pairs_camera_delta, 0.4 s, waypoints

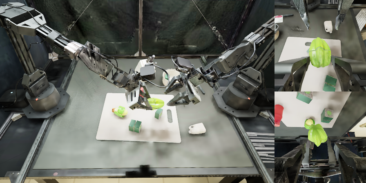R 117 24 625, -77 47 43, 2 70 -72, 54. L 48 44 650, 69 50 52, 3 70 -72, 43. Camera 626, 0 -72 -70

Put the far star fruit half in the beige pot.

R: position x=-21 y=+16 z=+24 rotation rx=-0.1 ry=+0.0 rz=+0.2 grip=+1 | L: position x=+1 y=+1 z=-1 rotation rx=-0.2 ry=+0.2 rz=+0.0 grip=-43
